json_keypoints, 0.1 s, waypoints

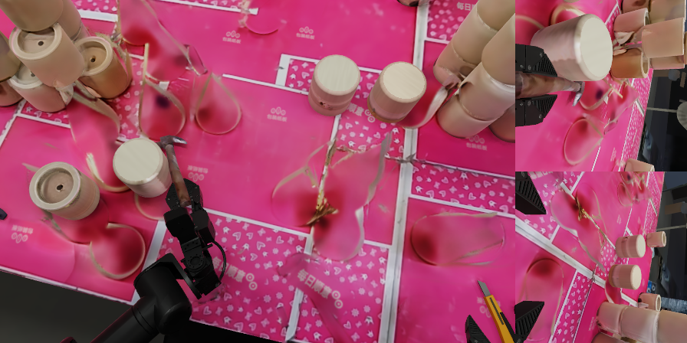R 267 -440 234, 75 33 -58, 39 -92 -2, 108. L 441 228 109, 75 46 -48, 53 -85 1, 25. Camera 214 5 1021, 31 5 -95, 14 -99 0
{"right": {"points": [177.6, -479.9, 303.0, 242.0, -381.5, 234.7, 292.4, -498.9, 232.6]}, "left": {"points": [351.6, 173.0, 167.1, 453.2, 208.9, 109.7, 429.4, 247.2, 109.3]}}

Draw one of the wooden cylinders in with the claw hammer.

{"left": {"points": [350.8, 173.8, 165.3, 445.4, 220.1, 107.1, 435.0, 237.2, 107.1]}}
